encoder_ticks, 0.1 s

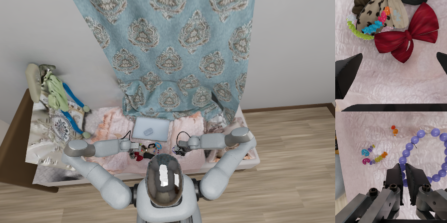R joints 26 42 -104 107 55 -24 -12, 348 -115 78, 6 37 -93, 99 -15 0, 9. L joints -36 -41 113 -105 -36 27 19, 396 247 73, 13 -9 -99, -99 6 -13, 95. Camera -99 -12 1493, 53 -3 -85, -8 -100 -1
2341,2525,870,3270,2677,1775,1916,9,1637,1580,3336,849,1635,2354,2269,95

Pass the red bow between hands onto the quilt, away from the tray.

2329,2551,894,3251,2719,1759,1936,2,1667,1567,3361,895,1702,2275,2258,88
